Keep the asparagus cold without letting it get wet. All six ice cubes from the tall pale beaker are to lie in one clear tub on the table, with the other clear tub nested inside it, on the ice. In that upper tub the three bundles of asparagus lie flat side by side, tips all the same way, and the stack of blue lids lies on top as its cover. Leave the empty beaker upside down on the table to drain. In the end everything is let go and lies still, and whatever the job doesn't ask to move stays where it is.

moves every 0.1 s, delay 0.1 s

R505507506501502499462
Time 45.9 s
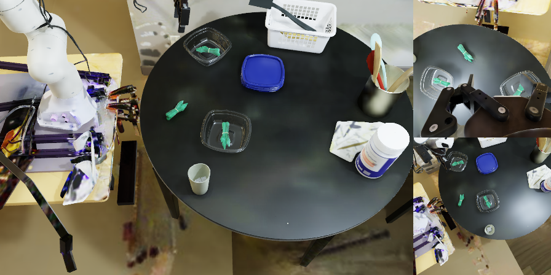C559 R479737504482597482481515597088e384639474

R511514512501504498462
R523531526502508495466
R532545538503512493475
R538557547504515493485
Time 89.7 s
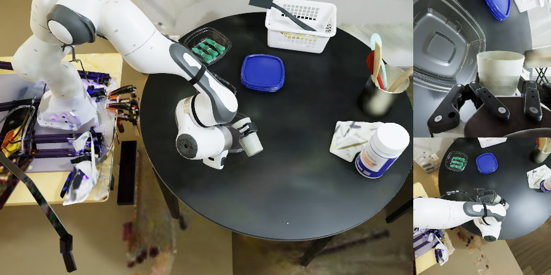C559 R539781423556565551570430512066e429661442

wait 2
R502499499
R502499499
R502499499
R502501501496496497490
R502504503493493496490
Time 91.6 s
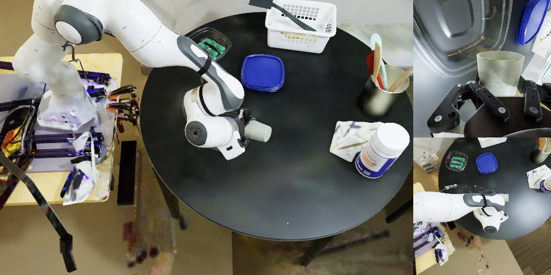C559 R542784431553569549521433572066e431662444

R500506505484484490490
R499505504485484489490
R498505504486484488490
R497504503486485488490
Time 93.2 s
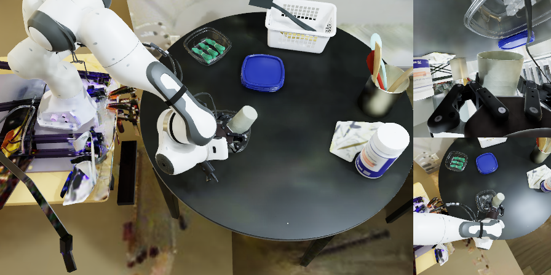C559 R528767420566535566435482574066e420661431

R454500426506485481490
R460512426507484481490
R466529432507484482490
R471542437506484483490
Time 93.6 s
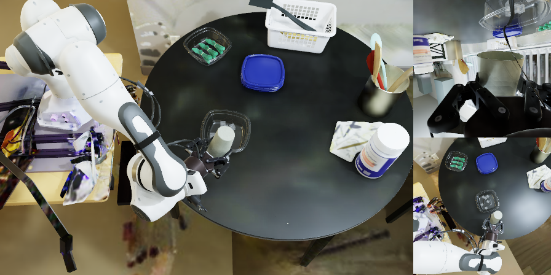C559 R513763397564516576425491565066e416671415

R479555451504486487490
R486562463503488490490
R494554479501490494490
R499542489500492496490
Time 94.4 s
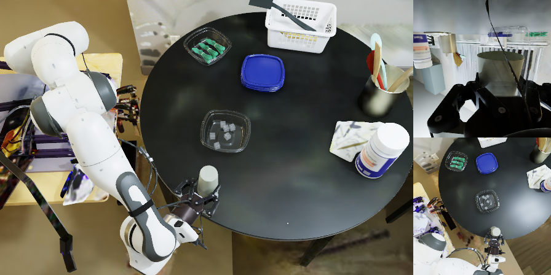C559 R506783381557502582418499557066e417701397

R499503503498496501490
R499504504498496501490
R499504504499497501490
R500504503
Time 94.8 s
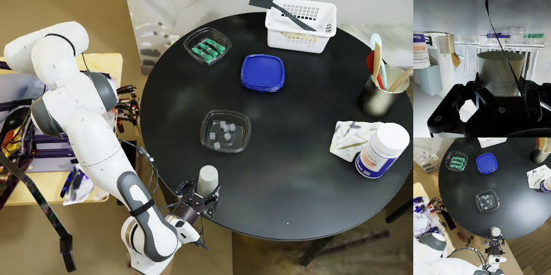C559 R506783381555503583417500555066e418702397

R500503502
R501502501
hold
hold
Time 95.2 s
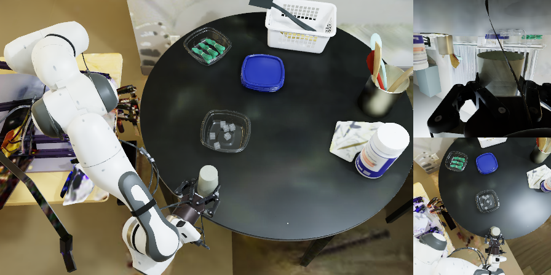C559 R506784382554503584416500554066e418703397

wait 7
R499505500
R499511500
R499522500
R500532499
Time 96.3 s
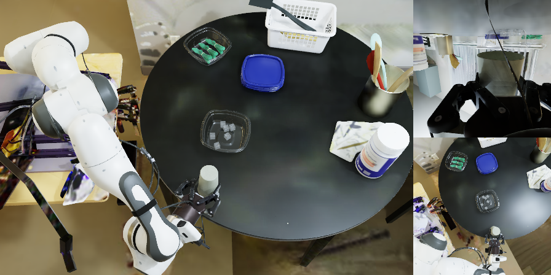C559 R506785382554503584416499554066e418705397

R500537498
R501538497
R502531497
R502524496
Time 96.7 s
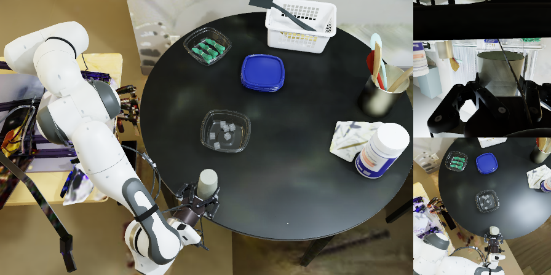C559 R506794383554502584416497554066e419711396

R503515496497501499490
R503509496497501498490
R503506497497501498490
R503505497497501499490
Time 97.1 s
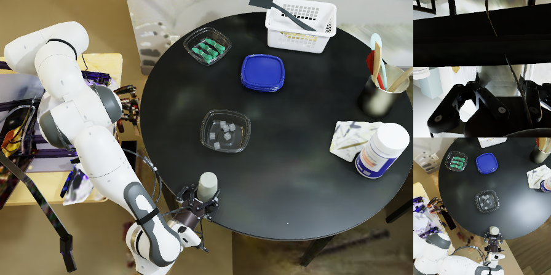C559 R506796382554502584416497554066e419714396

R502505498497501499490
R502505498497501499490
R502505499497500499514
R501504500498500499514
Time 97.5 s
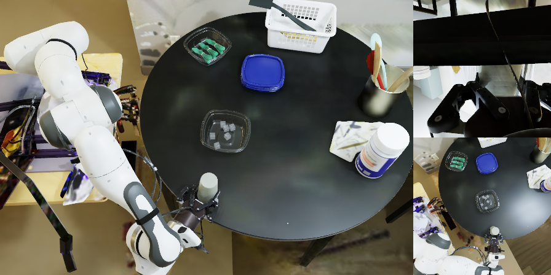C559 R506797382554504584416498554066e419714396

R501502500499500499514
R501502500499500499508
R499493498
R498483497
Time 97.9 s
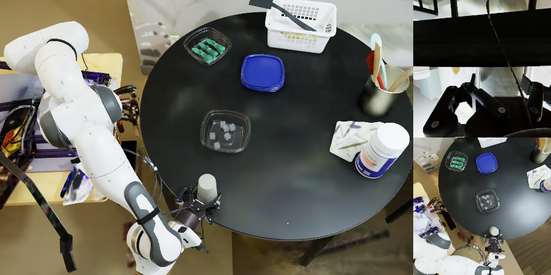C559 R506797382554504584416500554080e419714396

R496462494
R493442492
R490424491
R486414492503500502500
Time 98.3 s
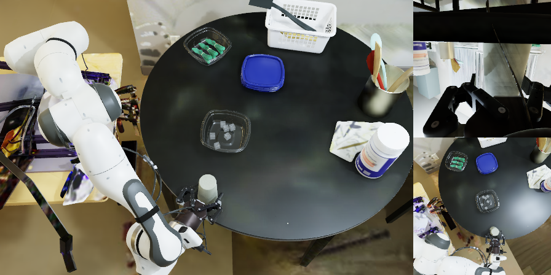C559 R507791379554505584416503554080e418710396

R485417509506502514460
R486424525509504525460
R490447549512506539463
R494470565512507548473
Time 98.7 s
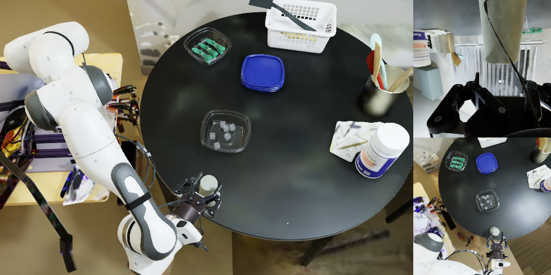C559 R507767379554509584417487555058e417691401

R496487577512508554482
R496495581511509556492
R493497580511510557500
R491496576510512557500
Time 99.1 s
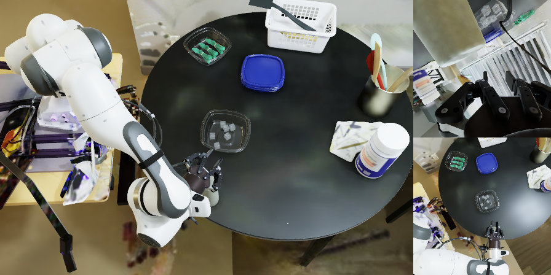C559 R511766400548528584439442554040e419673415

R490496573510515556500
R489496571509517556500
R489497570507520555500
R489499569506521555500
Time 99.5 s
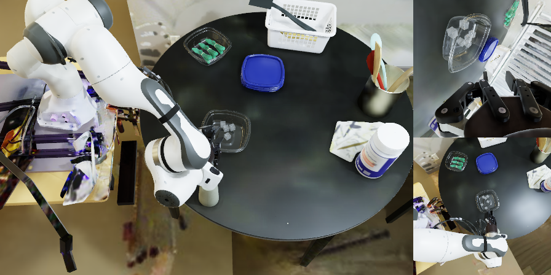C559 R513767421537544582484416552040e421662430

R489500569504524554500
R489501568503525554500
R489502567501527553500
R489502566499529552500
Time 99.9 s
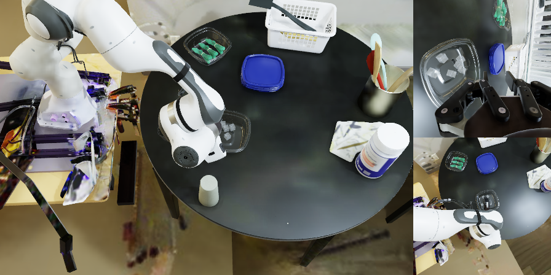C559 R515769441526559577538421547040e420655443

R490503565497531551500
R490504565496532550500
R490505564495534548500
R490507563493536547500
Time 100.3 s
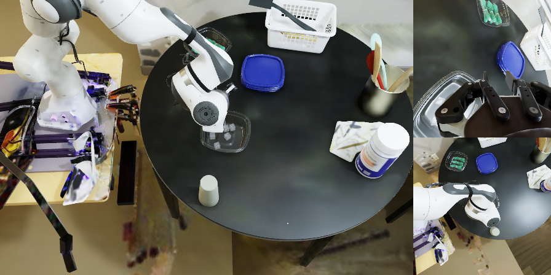C559 R517771462514572569581452533040e420652453

R490508562491538546500
R490508561490539545500
R491508560488540543500
R494508559486542542500
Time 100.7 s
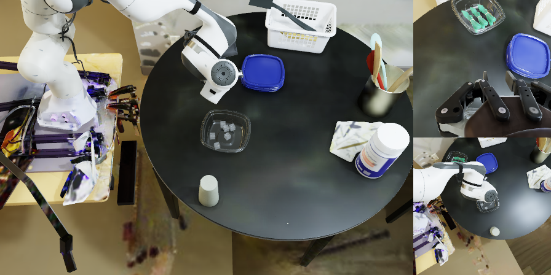C559 R518774482502581558600494505040e421651462

R497508556485542539500
R498507539488533530500
R500510539487534530500
R501513541486536532500
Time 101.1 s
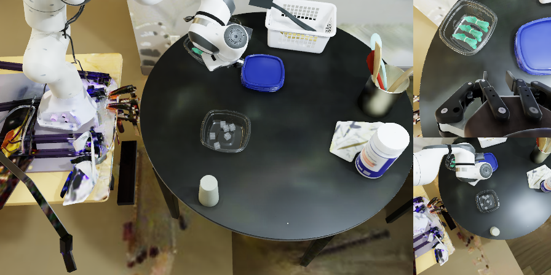C559 R518774497493587548595521476040e423652469

R502515548484539536500
R499521553484537535500
R498526551485534533500
R495527534489525525500
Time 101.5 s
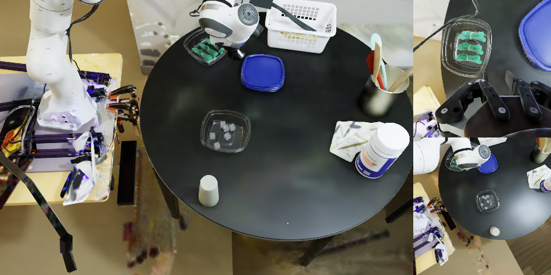C559 R519778514482590539572539443040e429657475

R494525517493516517500
R494517501496510511500
R494507493498507508500
R494500492498506506500
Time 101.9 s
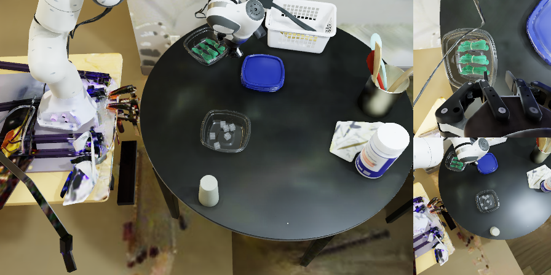C559 R520785522476590536558544431040e435663479

R493496494499505506500
R491496495499504506500
R490497495499504506500
R492498496499503505500
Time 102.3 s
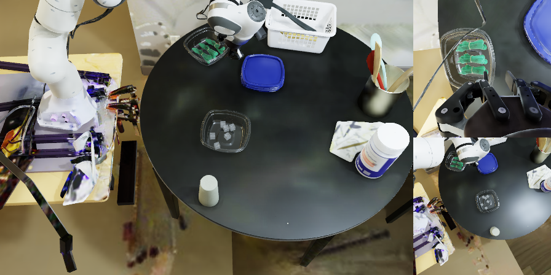C559 R520785521474590536556544430040e436663479

R495498497500502503500
R497498499
R498499501
R499499501
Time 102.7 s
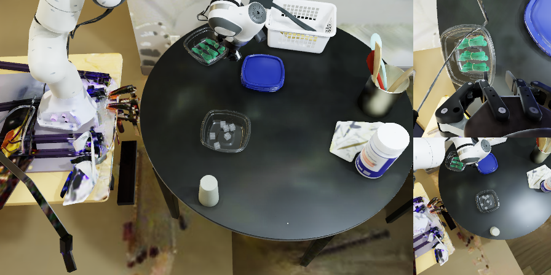C559 R518785520472589536552546428040e436663479

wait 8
R497507504500502499500
R495516507500503499500
R492528510500504499500
R490538513499504499500
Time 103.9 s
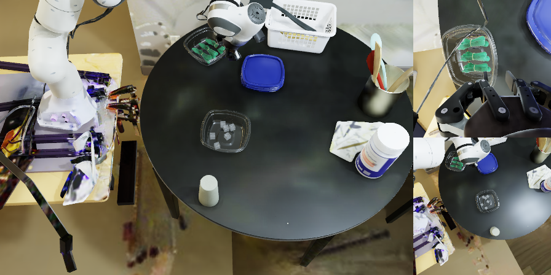C559 R517787522472588538551547428040e436664480

R492538512499503499500
R494535510
R499525507
R502516503
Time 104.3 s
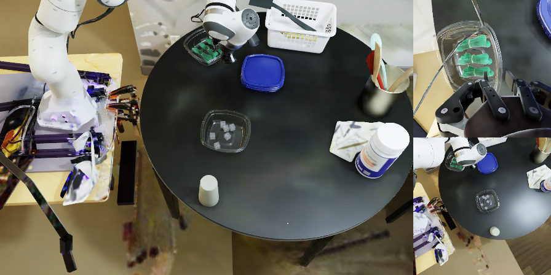C559 R513795525472588537549547427040e437665482

R504510501
R504507501
R504507501
R504507501
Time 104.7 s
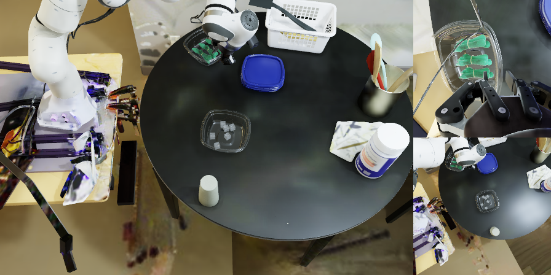C559 R514796525473589537549546426040e437666482

R503507501500501499460
R501506500500501499460
R501504500500501500463
R500501499501500500473
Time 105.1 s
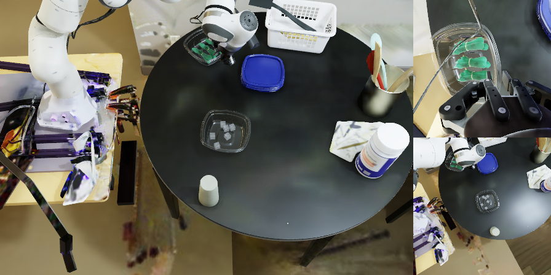C559 R514798525474589537549545426018e438666482

R500499499501500500482
R501498499501500500489
R501498499500500500489
R500498500500500500489
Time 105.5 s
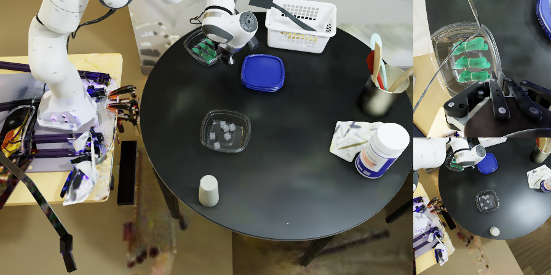C559 R514798525474589538549546426011e438667482

hold
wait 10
R500490500
R500482499
R499466489500502500490
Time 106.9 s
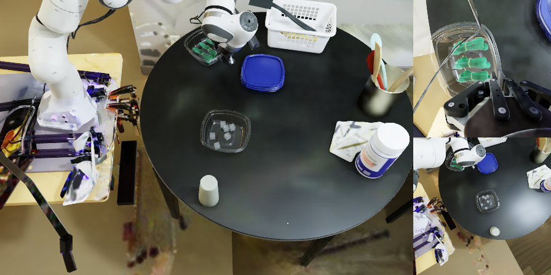C559 R515796525475589538549545426011e437665481

R497453479499504501490
R494457456499510501490
R491466437498514502490
R488478425497517502490
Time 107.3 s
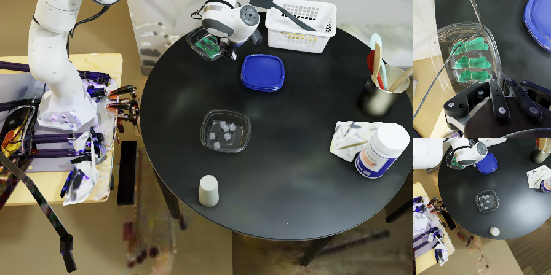C559 R518785517480590539545544423011e432660478

R486486422498518503490
R486489425498519502490
R487490429499520502490
R489490431499520501490
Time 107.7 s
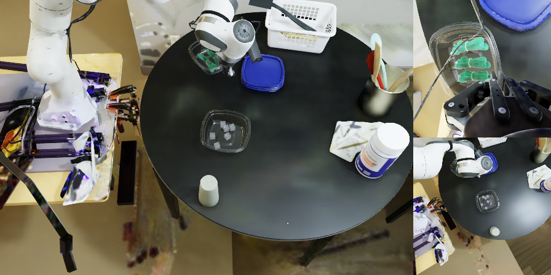C559 R516781492486590540530543415011e426655471

R492490431499520500490
R494491430500520500490
R494492430500521500490
R495494430501521500490
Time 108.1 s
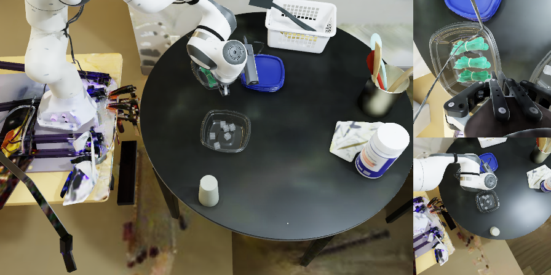C559 R515779470494591542514542410011e423652465

R496496430501520500490
R496497430501520500490
R497497430501520500490
R498498431502520501490
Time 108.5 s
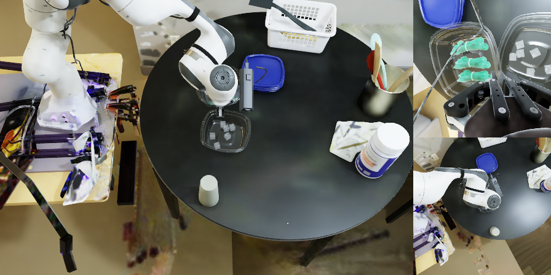C559 R514777447503590543496543410011e421651460

R499499430502520501490
R501501433503519501490
R503502436503517501490
R505504451503513502490
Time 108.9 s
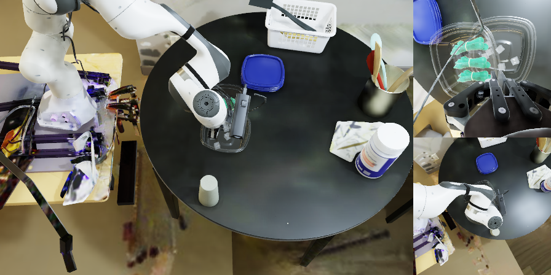C559 R512776428511590542481544412011e420651455

R506504465503510502490
R507504482503506502490
R508504493502503502490
R507503498502501502490
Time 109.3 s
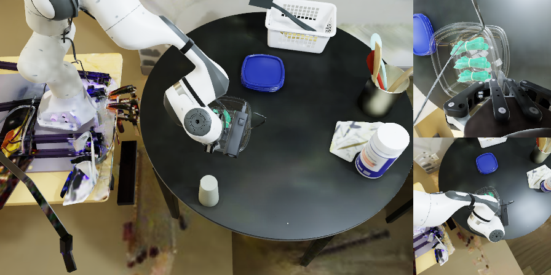C559 R511777417516589542473545415011e422653452

R506503499502501502490
R505502499502501502490
R505502499502501502490
R504502498
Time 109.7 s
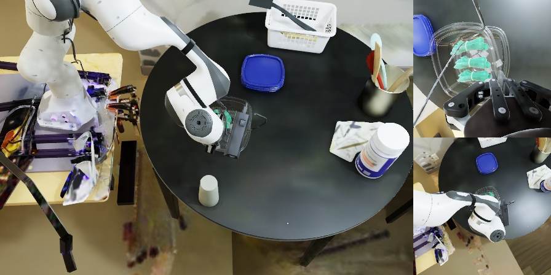C559 R512777418515589543472546415011e423653451

R503502498
R501502498
hold
hold
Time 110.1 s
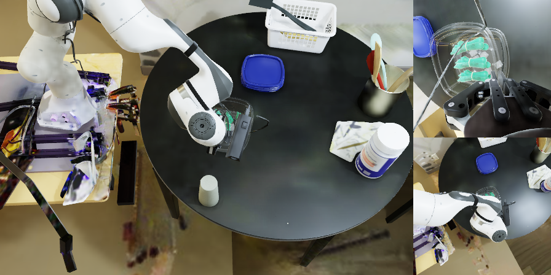C559 R513777417514589544471546416011e424655451

hold
R500499501
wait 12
R499506501
R498512501
R497524501
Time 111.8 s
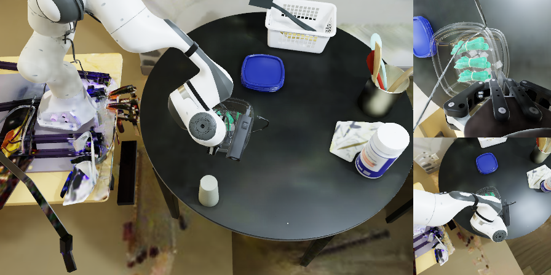C559 R513778417515589544471546416011e425655451

R497535500
R498540499
R500542498497498499490
R501535498497498498490
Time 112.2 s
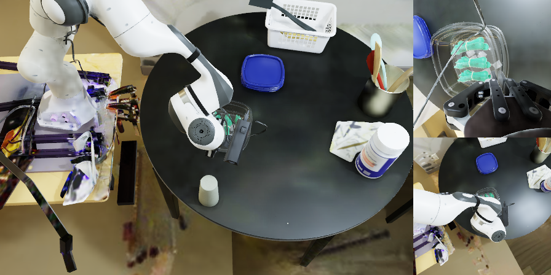C559 R512784418514588545469547417011e427657450

R502527498497498498490
R502518498498498498490
R502511497498498498490
R502507497498498497490
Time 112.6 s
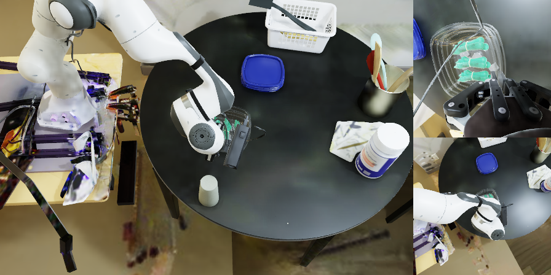C559 R512791418513589544468546417011e430659450

R503506497498498497490
R502506497498498497490
R502506498498498498490
R500506498499498498515
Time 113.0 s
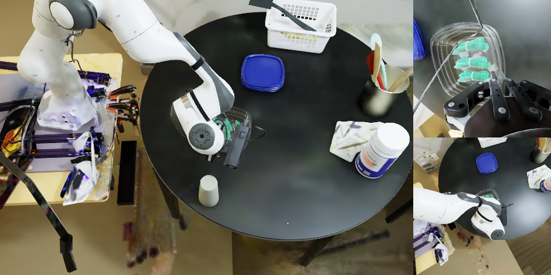C559 R513791417514589543470546416011e430660450

R499506499500498499515
R499504499500499500515
R499502498500500500507
R498494495
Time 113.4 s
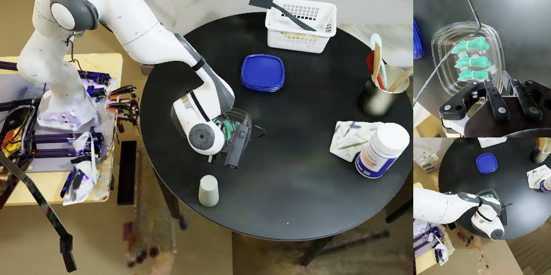C559 R513792417515589543471545416026e431660449

R497486492
R499470493499492497500
R501456494498484493500
R507459509496471489500
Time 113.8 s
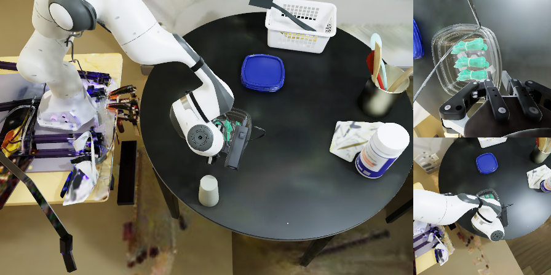C559 R513790415516589543475545414026e430659449

R512467524495462485500
R516480536494456484500
R517489541493453483500
R518494540492452483514
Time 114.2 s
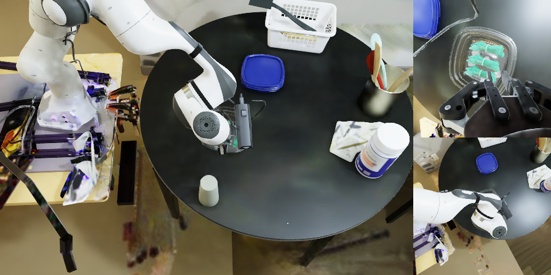C559 R519781423516588544521540411026e427656451

R519496537491453482514
R521497535491453481511
R521498534491453481500
R522499534491453481500
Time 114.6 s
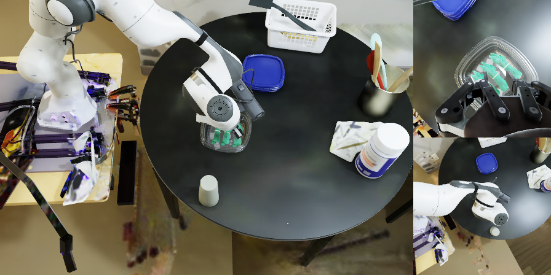C559 R526780436514588545567525430040e427657453

R523501533491453481500
R524504533491453481500
R525506533491452482500
R526509534491452482500
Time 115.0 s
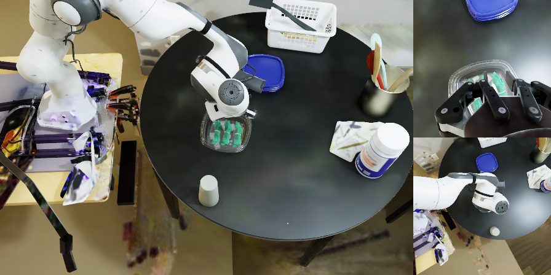C559 R532779448513588545595502469040e429658454

R527509534491452481500
R528511534491453481500
R527511533491453481500
R527512533492453481500
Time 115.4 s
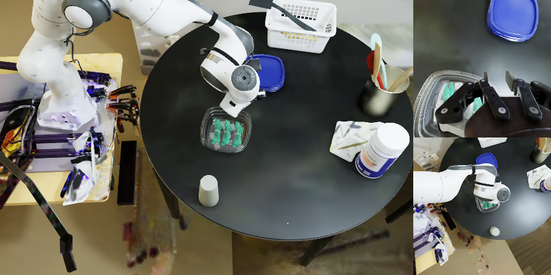C559 R539780458511589544598482511040e432660456

R528512534492452481500
R528513534492452481500
R529514534492452480500
R529516534492453480500
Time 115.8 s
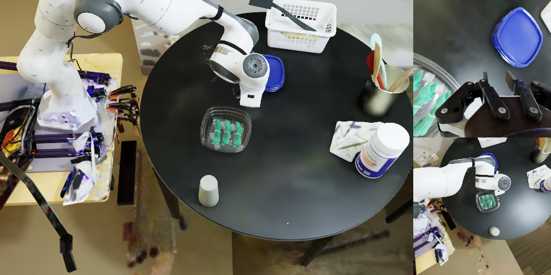C559 R547782471509589544571463560040e437665457

R530517534492453480500
R528522534493456482500
R527528534493460484500
R521529525494473490500
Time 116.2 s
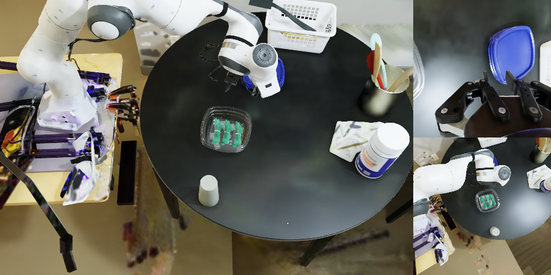C559 R553785482508589544529456585040e442670457

R516528517495484494500
R511521507496492498500
R507513501497495499500
R505507499497497500500
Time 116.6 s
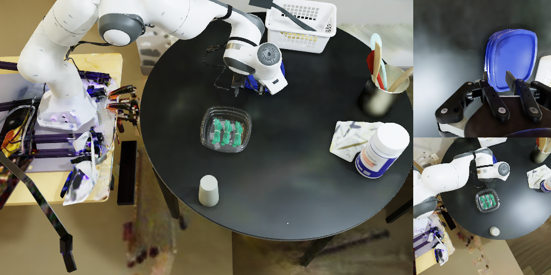C559 R556791487508589544517455588040e446675458

R504504498497497500500
R503504499496498501500
R502505499497498501500
R502505500497499501500
